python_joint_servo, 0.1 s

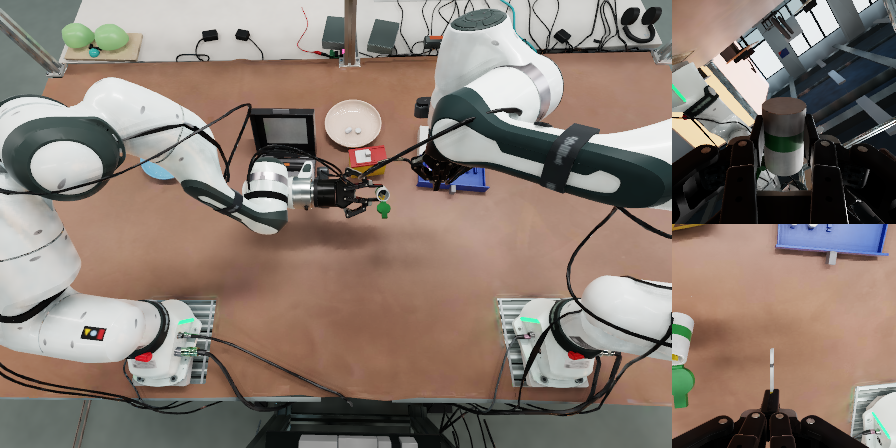R joints -19 -12 61 -123 15 103 40, 302 -184 294, -21 -10 -97, -6 -99 11, 2. L joints -8 38 -37 -127 -123 119 30, 336 -63 183, -1 -100 0, 82 -1 57, 34. Camera -11 32 940, 33 2 -95, -1 -100 -3
right.servo_j([-0.325, -0.210, 1.072, -2.144, 0.253, 1.799, 0.694])
right.gripper.move(0.002)
left.servo_j([-0.133, 0.664, -0.639, -2.211, -2.148, 2.077, 0.519])
left.gripper.move(0.034)

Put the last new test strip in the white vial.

right.servo_j([-0.231, 0.254, 1.169, -1.956, 0.097, 1.795, 0.943])
right.gripper.move(0.000)
left.gripper.move(0.000)
